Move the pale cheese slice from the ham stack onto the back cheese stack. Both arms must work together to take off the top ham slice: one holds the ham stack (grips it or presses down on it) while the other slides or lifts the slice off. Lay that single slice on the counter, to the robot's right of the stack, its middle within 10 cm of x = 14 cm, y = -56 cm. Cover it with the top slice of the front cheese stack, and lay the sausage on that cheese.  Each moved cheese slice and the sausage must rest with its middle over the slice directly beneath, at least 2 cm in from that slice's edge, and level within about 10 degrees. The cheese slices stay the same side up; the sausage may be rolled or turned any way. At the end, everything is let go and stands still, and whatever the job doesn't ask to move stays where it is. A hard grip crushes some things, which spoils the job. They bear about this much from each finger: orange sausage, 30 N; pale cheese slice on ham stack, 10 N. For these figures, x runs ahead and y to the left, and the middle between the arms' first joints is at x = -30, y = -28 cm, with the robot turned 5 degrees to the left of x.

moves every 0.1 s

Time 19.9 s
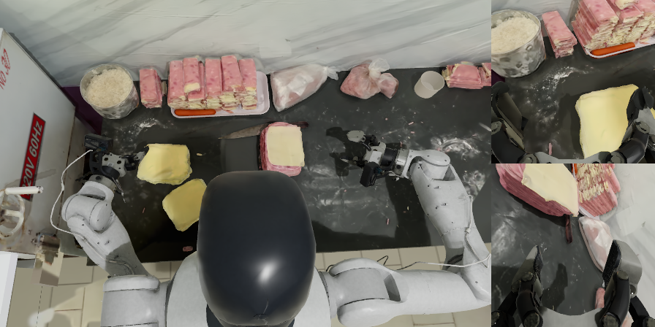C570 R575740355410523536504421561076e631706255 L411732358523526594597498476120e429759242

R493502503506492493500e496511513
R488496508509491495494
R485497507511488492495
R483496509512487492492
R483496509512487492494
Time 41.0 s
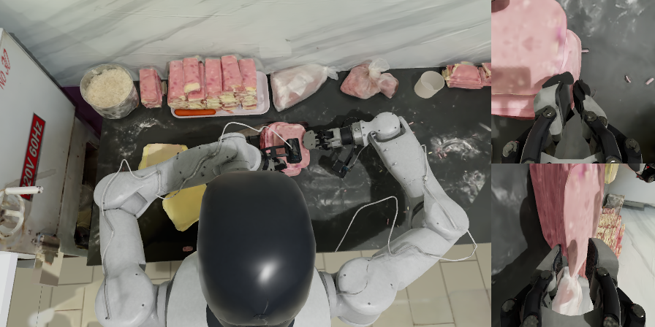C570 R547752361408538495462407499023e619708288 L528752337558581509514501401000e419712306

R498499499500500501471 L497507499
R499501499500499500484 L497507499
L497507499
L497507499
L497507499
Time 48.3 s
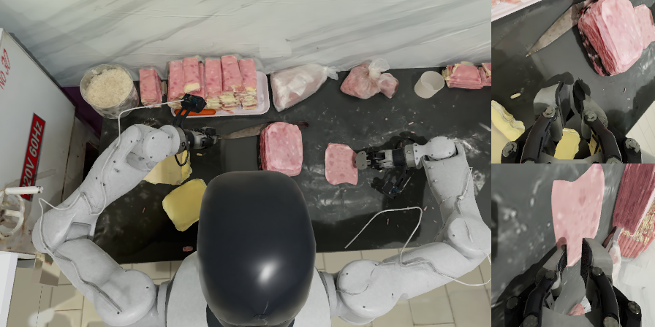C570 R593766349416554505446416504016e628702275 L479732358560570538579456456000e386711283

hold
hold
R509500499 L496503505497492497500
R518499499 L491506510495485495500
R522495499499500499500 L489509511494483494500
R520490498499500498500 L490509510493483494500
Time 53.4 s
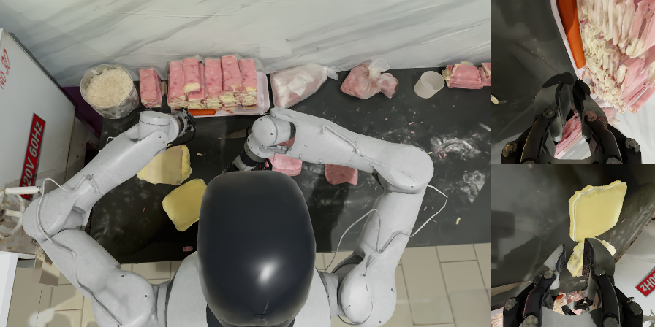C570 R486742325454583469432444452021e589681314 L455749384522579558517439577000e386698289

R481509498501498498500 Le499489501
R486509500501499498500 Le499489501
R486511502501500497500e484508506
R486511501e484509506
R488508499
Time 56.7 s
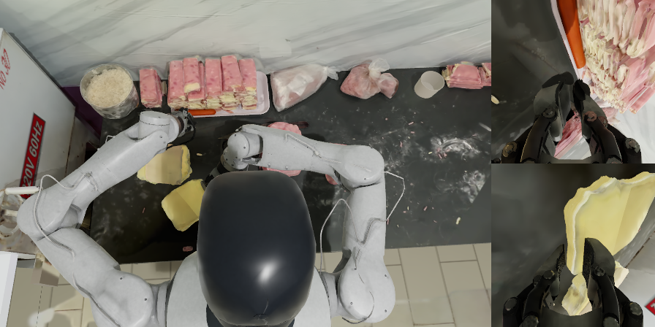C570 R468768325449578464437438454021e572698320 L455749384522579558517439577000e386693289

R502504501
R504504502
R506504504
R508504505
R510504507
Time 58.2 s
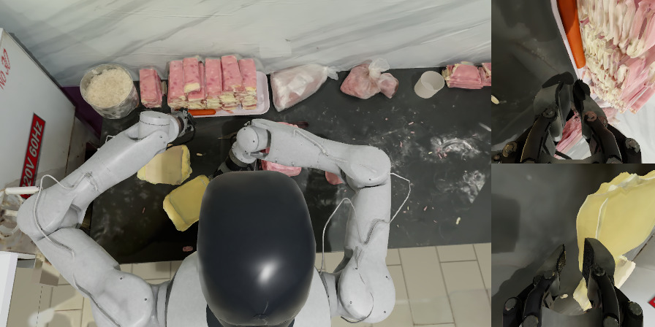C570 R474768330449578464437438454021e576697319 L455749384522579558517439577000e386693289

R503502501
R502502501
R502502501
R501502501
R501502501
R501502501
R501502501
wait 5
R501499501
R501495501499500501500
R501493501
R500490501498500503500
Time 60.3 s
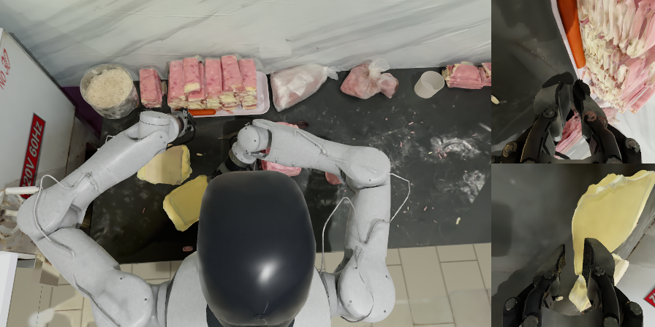C570 R472767328446574460440433457021e576699319 L455749384522579558517439577000e386693289

R491500493
R494499495500500501480
R496498497500499501480
R498498499500499501489
R499499499500500500493
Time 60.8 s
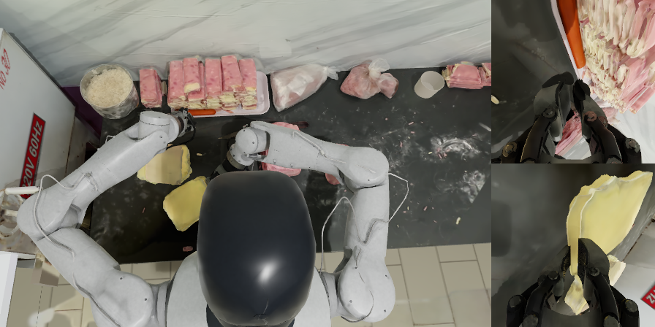C570 R471767326445573460441432457008e575700319 L455749384522579558517439577000e386693289

R499499499500500500493
R499499499499500500493
hold
hold
R499492500499500503493
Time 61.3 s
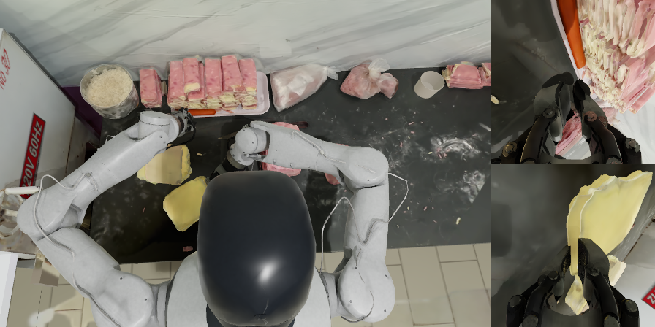C570 R470766326445573460441432457008e576700319 L455749384522579558517439577000e386693289

R500485500497500504493
R502480501496501505494
R502477501497502505494
R504471500497505505495
R506466499497508506496
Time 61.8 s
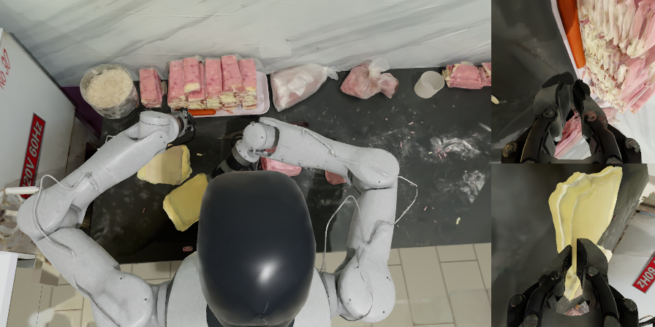C570 R472756326437566459444425465005e582699317 L455749384522579558517439577000e386693289

R508464499498509506497
R509464499498508506497
R508463498497508506497
R508464499497509506497
R505477499499505504498e515503493
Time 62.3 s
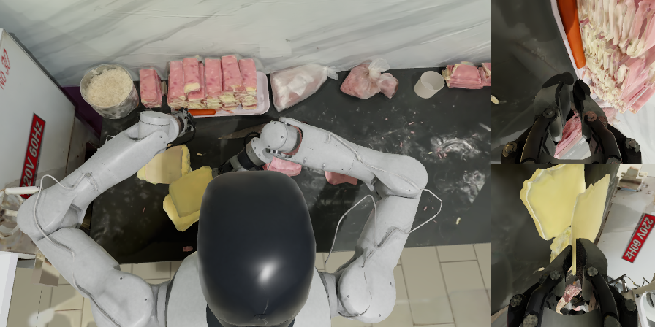C570 R476740325426558466447418477004e594697312 L455749384522579558517439577000e386693289

R502490500e505504497
R499498499
hold
R500498500
R500498500
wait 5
R513498507500504501498
R526496514499508502498
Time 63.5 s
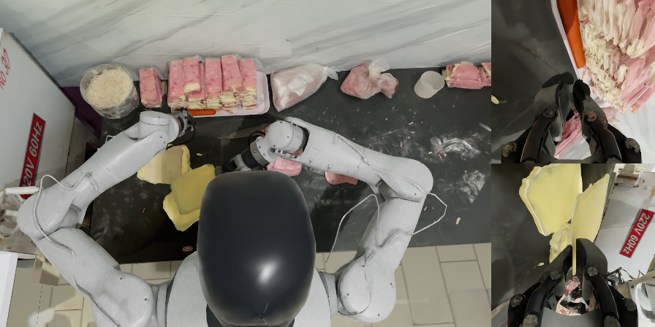C570 R480738327423556469448417479004e599698310 L455749384522579558517439577000e386693289

R532496518499510503498
R522498511499507502498
R523499510499506501498
R528498511499506502498
R534498515499508502498
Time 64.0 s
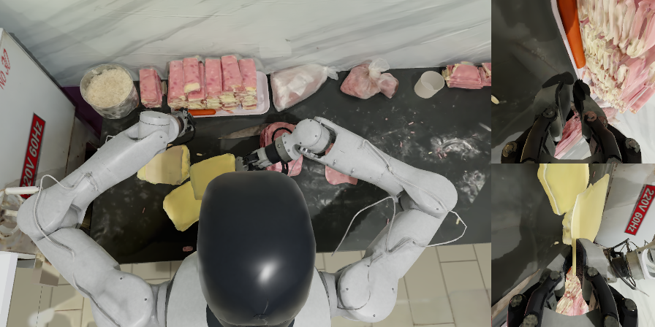C570 R494736333418553479449415487004e610698301 L455749384522579558517439577000e386693289

R523499509500505501498
R523500507500504501498
R529500507500504501498
R536501511500506500498e519506477
R524501507500504500498e512506484
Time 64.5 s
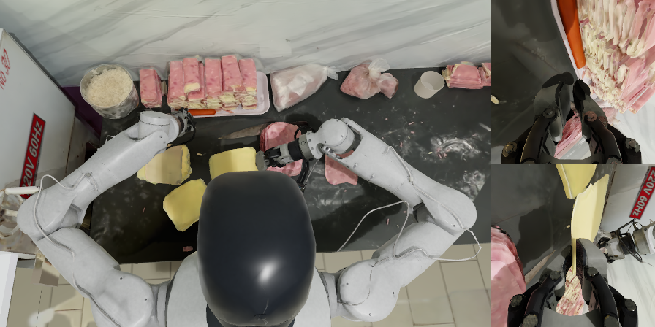C570 R508736338416552486449415491004e619698291 L455749384522579558517439577000e386693289

R523502505499503501498
R530502505499503500498
R537503509500504499498
R525502506
R525502506500503500498
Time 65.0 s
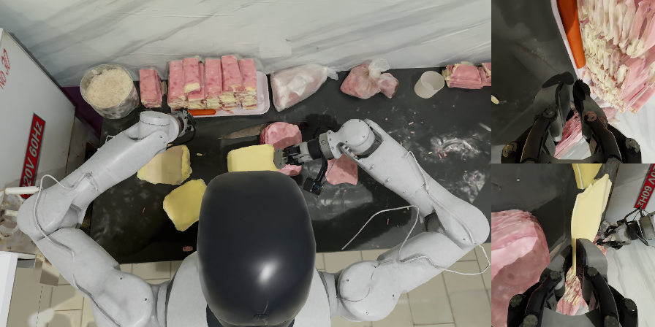C570 R521736340415551489449414493004e624698283 L455749384522579558517439577000e386693289

R531502506500503500498
R538503509500504500498
R526502506
R526503507500503500498
R531503506500503500498
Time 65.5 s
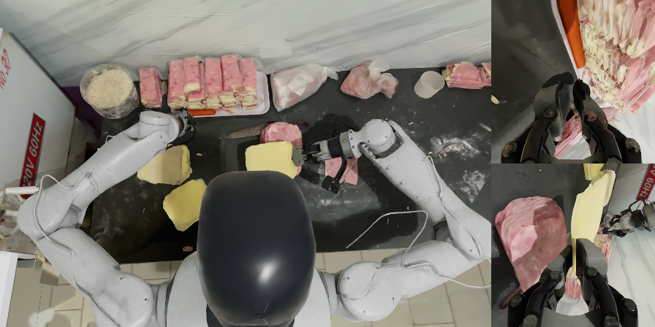C570 R536736342414551493449414495004e627698276 L455749384522579558517439577000e386693289

R538504509500504499498
R526503506499503499498
R525503506499503499498
R531502506500503500498
R538502509500504500498
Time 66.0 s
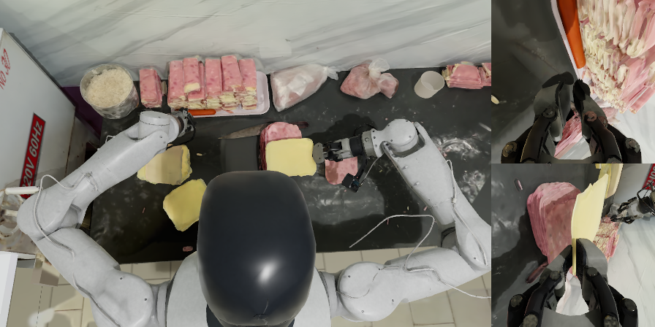C570 R552737345414551497449414498004e629697271 L455749384522579558517439577000e386693289

R526502506500503500498
R525503506500503500498
R531503506500503499498
R538504508500504499498
R526502505
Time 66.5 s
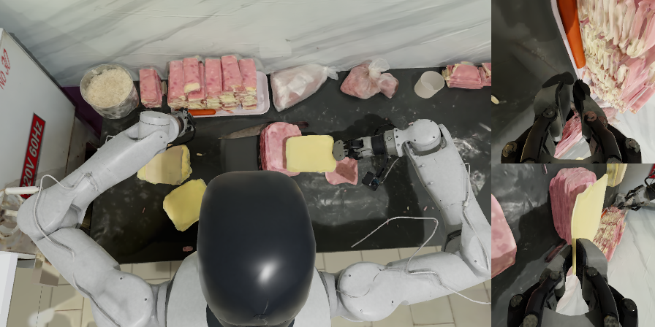C570 R567738347414551501449414500004e630697268 L455749384522579558517439577000e386693289

R526504505499503500498
R531506505499503500498
R536509506500503499498
R535513504
R534516503499502499498
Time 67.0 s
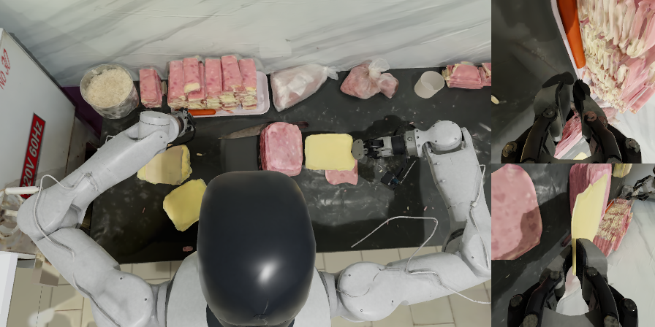C570 R583741349415552504448414501004e630697268 L455749384522579558517439577000e386693289

R530516502499502499498
R528519500499501498498
R529522499
R525521499
R521520501499501498498
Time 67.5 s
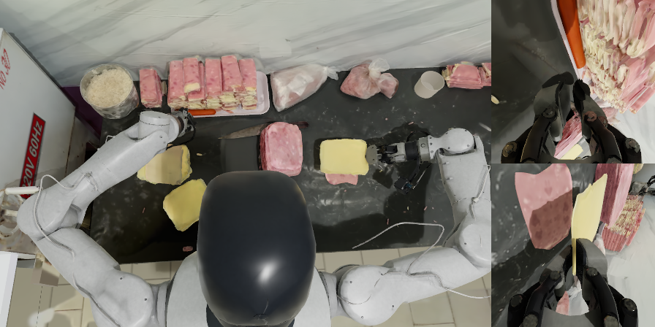C570 R596751349415553505447415503004e629695272 L455749384522579558517439577000e386693289

R517522501499500497498
R511517500
R505516499
R502517500
R501519499499500498498
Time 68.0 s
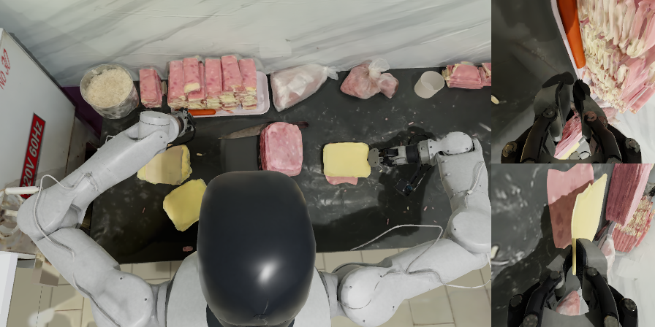C570 R599759349416555505445416503004e627694277 L455749384522579558517439577000e386693289

R501513499
R500510499
R501510500
R501510499
R501509499
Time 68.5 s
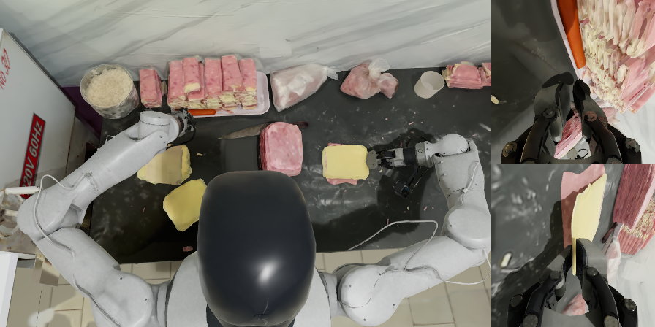C570 R600763349417556505444417503004e627695278 L455749384522579558517439577000e386693289

R500509499
R500509499
R501510499
R501508499
R501506498500500499514
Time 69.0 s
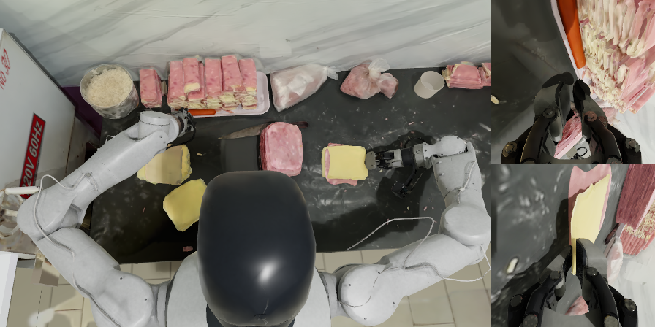C570 R600766349417556505445417503004e626696280 L455749384522579558517439577000e386693289

R500504498500500499514
R500502498499500500511
hold
hold
hold
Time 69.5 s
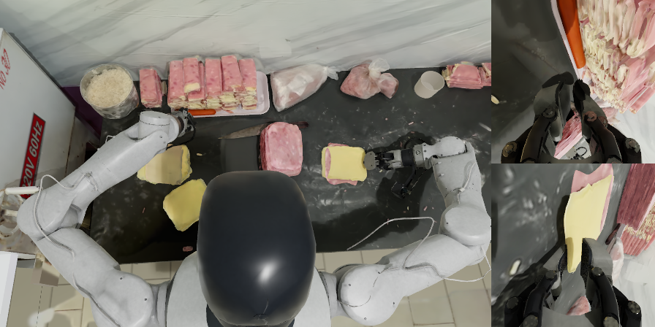C570 R600766349417556505444417503016e626696280 L455749384522579558517439577000e386693289

hold
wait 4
R506499500 L488504507
R511498500 L475507514
R514497501 L465511518
R509497501 L476509512
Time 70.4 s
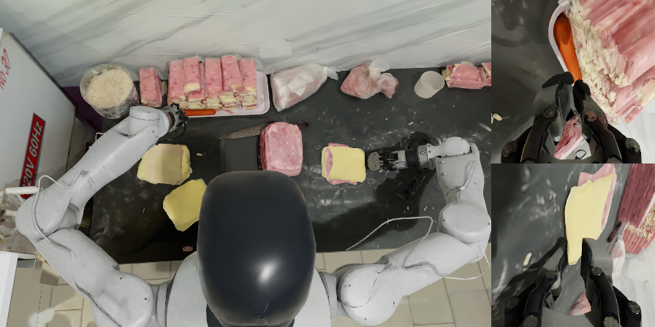C570 R603766348417556505444417504016e625695281 L446751390522578558517438577000e385694289

R509490500500500499505 L477511511
R510482501500499499505 L474513514
R510479502 L470515515
R504473505500498498507 L479517511
R500467507499498497506 L486520509
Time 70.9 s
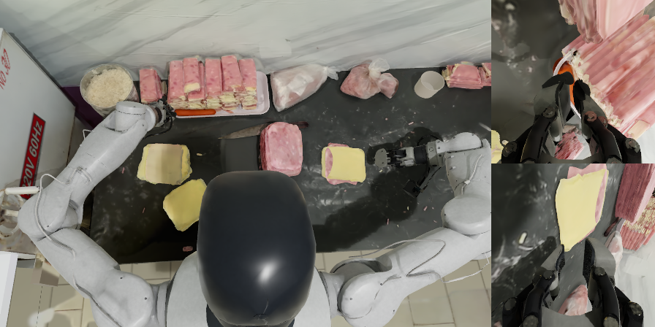C570 R606757349419559506441419505024e624685283 L435757396522578558517438577000e386695289

R497465509500498498500 L490519507
R491469512500499498500 L494516504e504498505
R486471516500499498500 L498513502e503498504
R482470519501499498500 L500511502
R488481512 L500506502
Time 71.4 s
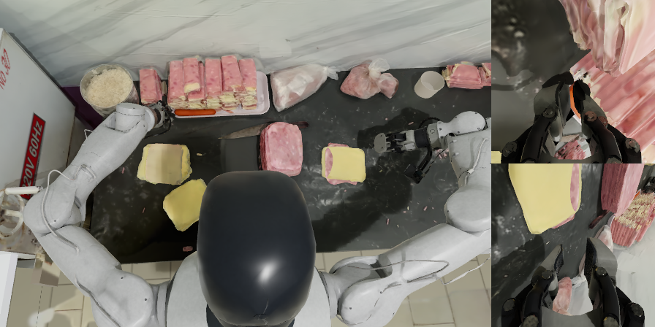C570 R601743355422562505438422505026e621675284 L433763398522579558516439577000e387695291

R484485513500503498500 L503507500
R477486516497506497500 L506507500
R477484515499504497500 L506507499
R475492513498507497500 L508505499
R471498514495512497500 L512504499
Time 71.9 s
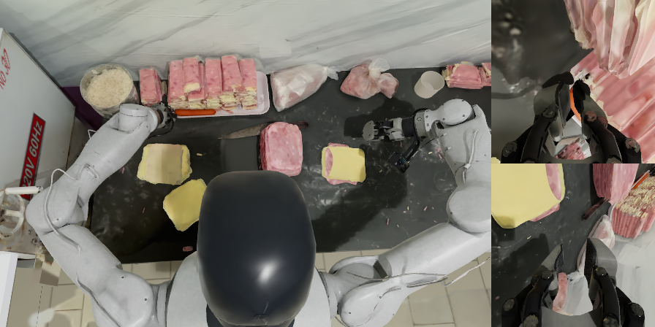C570 R591739363427567511435426517026e619668284 L435764399521578559516438577000e388696292

R474499509496509498500 L513505498
R474499509497509498500 L514505497
R470501512496512498500 L515505498
R473499510497509498500 L514505498
R473499510496509498500 L517504498
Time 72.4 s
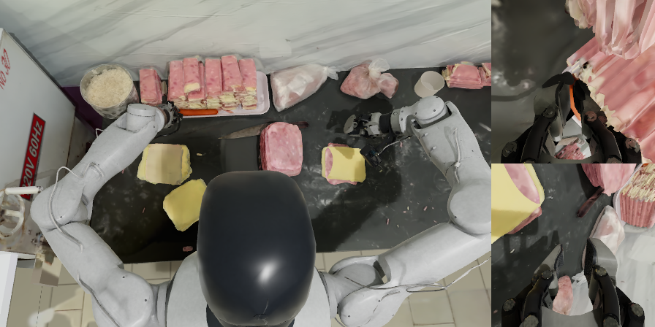C570 R578740369433571520437431536026e616662284 L440765399521578559516438577000e390697293

R469499513495512498500 L521504499
R472499510497508498500 L522504498
R472499510497508498500 L521503499
R469500513495512498500 L520502500
R472501509496509498500 L518502500
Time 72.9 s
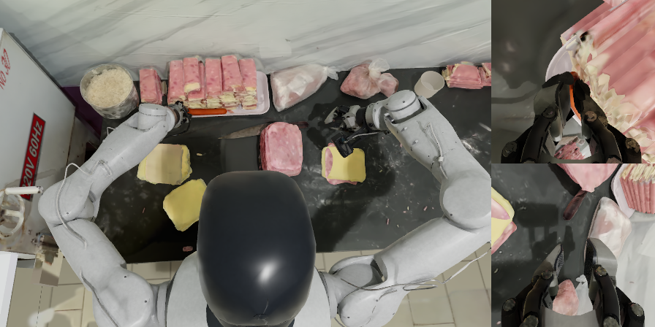C570 R564740376440576527444437553026e611658288 L448765399521579558516439577000e394698296

R473502509496509498500 L518502500
R469502512495512497500 L519502500
R472501509496509498500 L517502500
R472501509497509498500e489500511 L520501500
R470503513495512497500e485501514 L523500501
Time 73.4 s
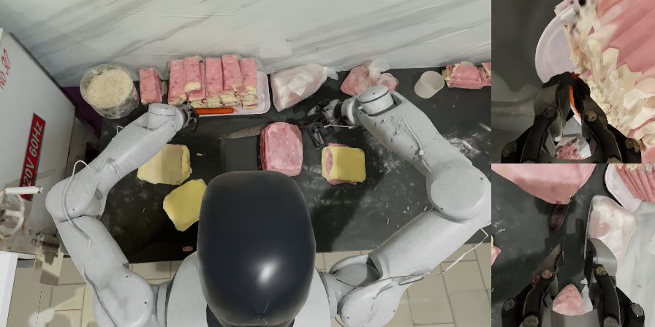C570 R552742382450581532454444569026e605656293 L454766400520579558516439578000e397699299

R471501509496508499500 L521499501
R472501510497509498500 L522499501
R470502513495513497500 L521500502
R472501510496508498500 L518500502
R473502511496509498500 L520499501
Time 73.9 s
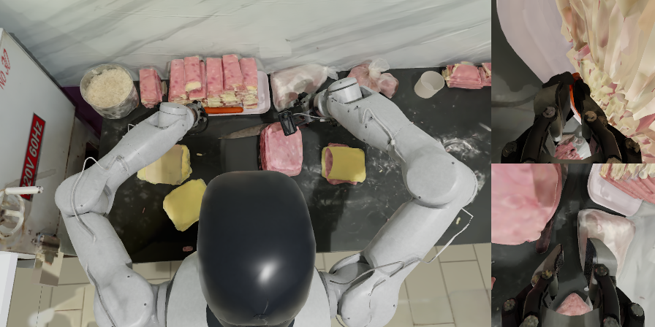C570 R539743388459585534467452581026e594656301 L462766400521579558517439578000e401700302

R471502513495513497500 L521499501
R472501510497509498500e476503514 L519499501
R474501511497508498500e477506514 L519499502
R474502511495510498500 L519499502
R472501511496509498500 L519499501
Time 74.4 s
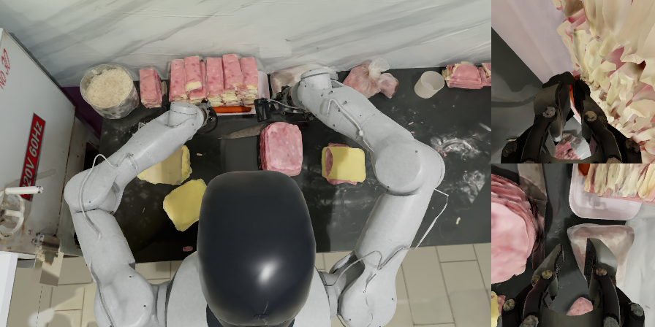C570 R526744394469589533481460590026e581657308 L470766400521579557517439578000e406700304

R485501507499505498500 L513499501
R488501505499504499500 L509499501
R488500506498506499500 L506500501
R486500506498505499500 L508500501
R489500505499504499500 L507500501
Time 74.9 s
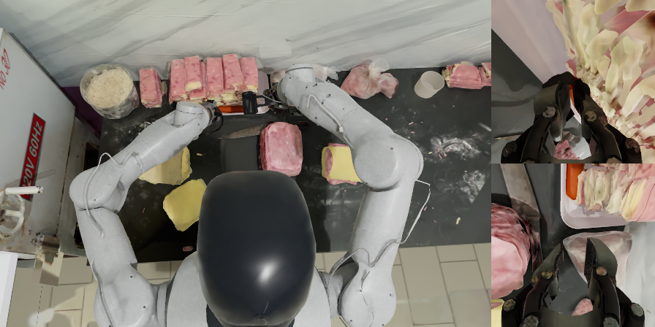C570 R520744397474591533489463592026e572659311 L474766401522579558517439577000e408701305

R491500504499503499500 L506500501
R492500503499502500500 L505500500
R492500503499502500500 L505500500
R493500503499503499500 L505500500
R492500503499503499500 L506500500
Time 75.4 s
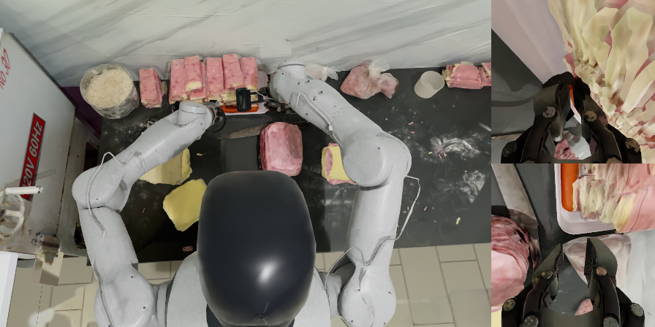C570 R516745398477592532493466594026e567660313 L476766401522579558517439577000e409701306

R495500502 L504500500
R498500501 L502500500
hold
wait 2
R491511502 L494490496500500500504
R483524504500499501500 L487480492
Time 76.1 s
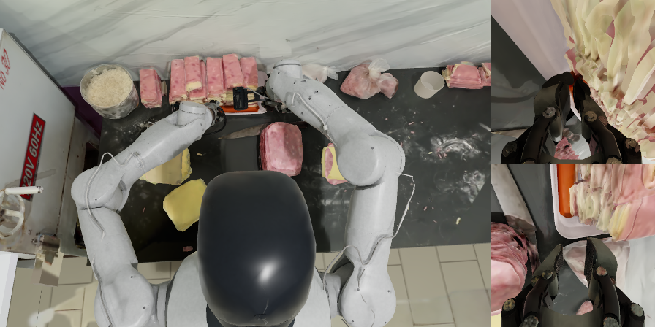C570 R513747400477592532494466594026e564662314 L475764400522579557516439578000e408700305

R484523502 L487480495
R488521503500499500500 L485479493
R488520506 L481477488
R489520503500499500500 L480477490
R495517503 L481477489
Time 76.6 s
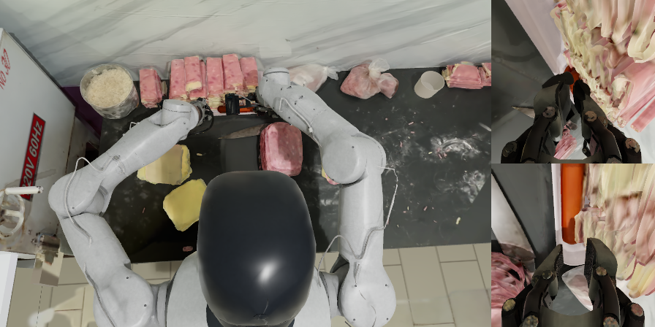C570 R507758401476592532492466594026e559671317 L467754395522579557516439578000e399696300

R499514505e499515504 L479476486
R500514505 L474473487
R499509503 L483482491
R499507502 L484482491
R499506502 L481480487
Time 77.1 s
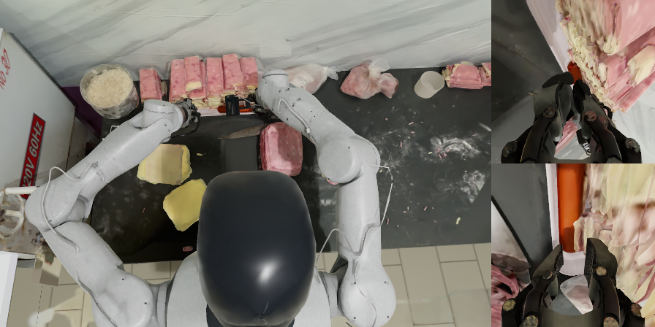C570 R507762403476592532492466594026e558676319 L457744389522579557517439578000e390691294

R499508502 L474474487
R500505502 L483482491
R501506503 L493491497e495488495
R501508504 L500498499e499488499
R501510503
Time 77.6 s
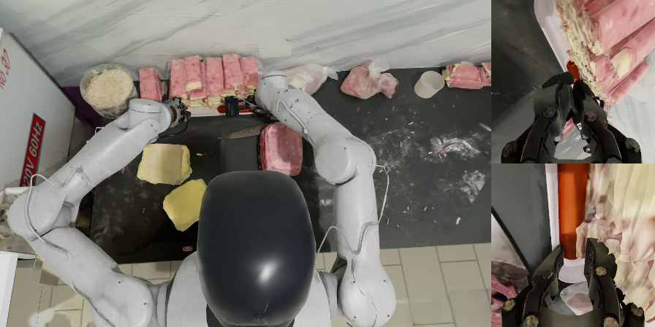C570 R507765404476592531492466594025e557678319 L451738387522579558516439577000e386686289

R501509503
R502507502
R502505501
R502505501500500499494
R502504500500500499494
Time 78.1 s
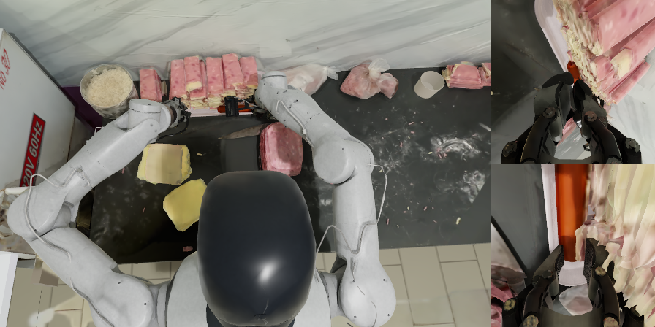C570 R506766404476592531492466594024e556679319 L451738387522579558517439577000e386686289

R502504500500500499489
R502504500500500500494
R502504500500500500489
R502504500500500500494
R502504500500500499494
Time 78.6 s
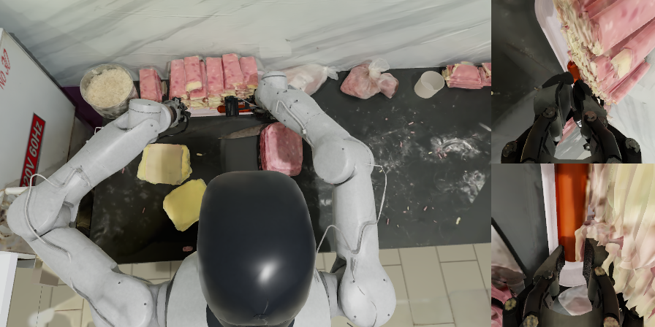C570 R506766404476592531492466594023e556679319 L451738387522579558517439577000e386686289

R502504500500500499494
R502504500500500499504
R503497497
R503490495
R503485494
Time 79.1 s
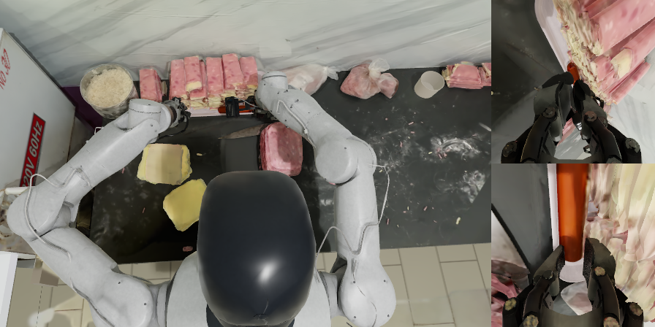C570 R507765403477592531491466594023e558677319 L451738387522579558517439577000e386686289

R501482495 Le500492500
R503476494 Le500490500
R505472492
R507470492e520480494
R507472494e520484494
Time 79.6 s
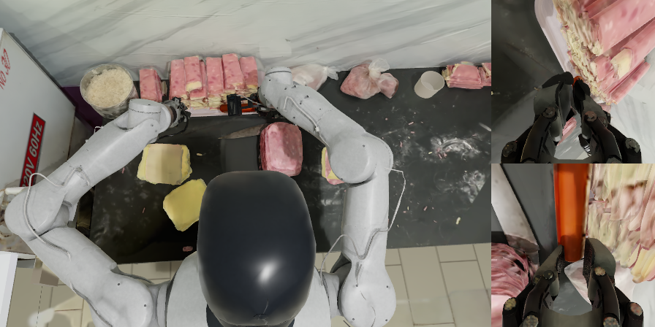C570 R510754399477592531491466594023e563668317 L451738387522579558517439577000e386684289

R505476495
R503485497
R503488497
R503489496 Le501492500
R503487497 Le501491500
